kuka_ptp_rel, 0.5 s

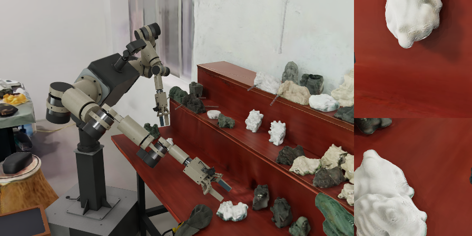R joints 24 67 139 30 8 -10 -59, 800 -530 107, 85 -15 -50, -15 -99 4, 75. L joints -117 119 56 -110 -46 -25 -48, 328 31 120, 26 -29 -92, -62 68 -39, 75. Camera 1038 -1740 861, -32 88 -34, 94 34 0

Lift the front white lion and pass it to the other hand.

R: PTP_REL {A1 -2.22, A2 0.86, A3 3.04, A4 -2.41, A5 -9.16, A6 0.50, A7 2.54}
R: GRIP(75.6)
L: GRIP(75.0)
